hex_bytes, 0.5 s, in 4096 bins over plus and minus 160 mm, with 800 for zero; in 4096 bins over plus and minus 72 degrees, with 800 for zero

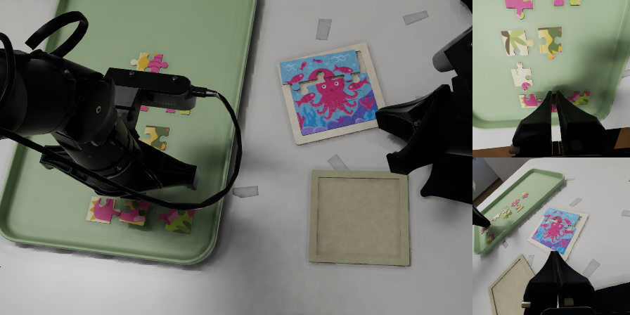R 75 675 306, -71 58 39, 66 38 65, 0. L -204 680 238, -1 100 -1, 98 1 -19, 6. Camera 709, -13 92 37, 99 14 0

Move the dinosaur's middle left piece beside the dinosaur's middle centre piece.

800800800800800800FFF8B87AD7658007FF801FB4
